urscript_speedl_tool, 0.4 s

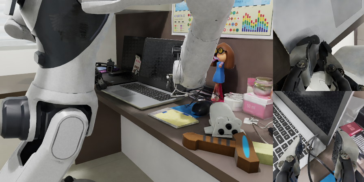R 194 234 1016, 9 30 95, 100 0 -9, 49. L -164 310 1172, 57 66 -49, 19 -68 -71, 0. Camera 337, 0 27 96, 100 0 0

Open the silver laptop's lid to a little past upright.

speedl(in_tool([-0.056, 0.044, 0.056, 0.04, 0.04, -0.02]), a=5) # right
rq_move(149) # right
speedl(in_tool([0.000, 0.000, 0.000, 0.00, 0.00, 0.00]), a=5) # left
rq_move(255) # left
